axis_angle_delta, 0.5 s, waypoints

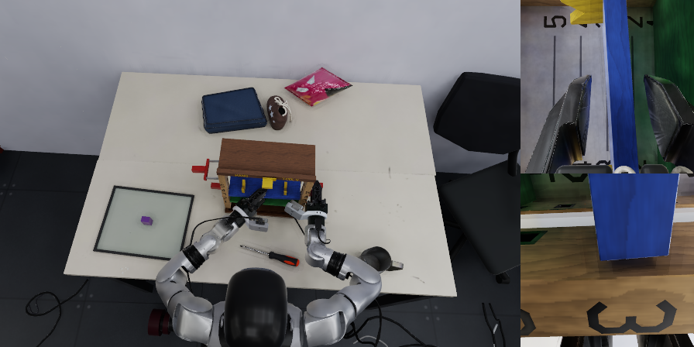R 389 -165 136, 100 -5 0, 0 0 100, 16. L 363 -10 130, 73 -68 0, -1 -1 -100, 37. Camera -18 10 1096, 42 -1 -91, 3 -100 2

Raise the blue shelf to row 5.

right position: 0.0 0.0 0.0; rotation: 0.64 -0.76 0.11 0.1; gripper: 0.0
left position: 0.1 -0.1 0.3; rotation: 0.70 -0.70 -0.16 0.7; gripper: 0.0
